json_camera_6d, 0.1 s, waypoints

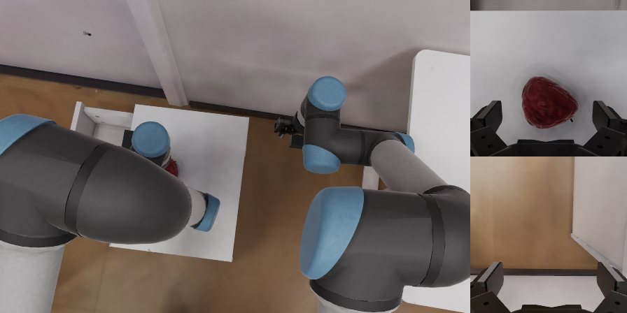R 171 -54 1198, -8 27 96, -99 -13 -4, 85. L -208 25 1193, -12 22 97, 12 -96 23, 85. Camera 989, 0 -23 -97
{"right": {"position": [0.171, -0.054, 1.198], "rotation": [-0.115, 0.953, -0.279, -0.991, -0.131, -0.040], "gripper": 0.085}, "left": {"position": [-0.208, 0.025, 1.193], "rotation": [-0.985, -0.148, -0.090, 0.124, -0.965, 0.231], "gripper": 0.085}}

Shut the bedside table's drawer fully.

{"right": {"position": [0.171, -0.054, 1.198], "rotation": [-0.116, 0.954, -0.277, -0.991, -0.130, -0.030], "gripper": 0.085}, "left": {"position": [-0.242, 0.008, 1.147], "rotation": [-0.992, -0.121, 0.028, 0.124, -0.965, 0.230], "gripper": 0.085}}
